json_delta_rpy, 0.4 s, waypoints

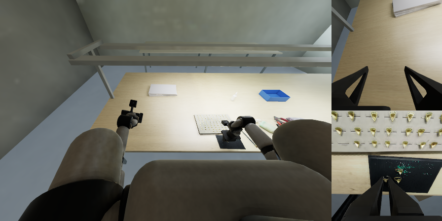R 408 -366 24, 9 0 -100, 3 -100 0, 13. L 534 292 144, 74 13 -66, -3 -98 -22, 89. Base. Camera 64 63 680, 70 0 -72, 0 -100 1

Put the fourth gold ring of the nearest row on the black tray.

{"right": {"position": {"x": -0.1, "y": -0.4, "z": 0.1}, "grip": 0.26}, "left": {"position": {"x": 0.1, "y": 0.2, "z": 0.1}, "rotation": {"roll": -0.1, "pitch": 0.0, "yaw": 0.0}}}
